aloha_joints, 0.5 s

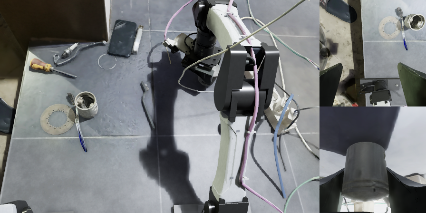R joints 1 137 117 -75 7 -59, 426 -277 35, -9 -13 -99, 86 -51 -1, 56. L joints 12 85 109 -88 6 11, 272 275 303, 45 -2 -89, -1 -100 1, 87. Camera -3 -3 711, 42 -13 -90, -6 -99 12
[0.209, 1.491, 1.906, -1.529, 0.107, 0.184, 1.00, 0.012, 2.399, 2.045, -1.307, 0.126, -1.021, 0.65]

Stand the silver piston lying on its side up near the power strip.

[0.209, 1.491, 1.906, -1.529, 0.107, 0.184, 1.00, 0.003, 2.409, 2.044, -1.300, 0.137, -1.027, 0.17]
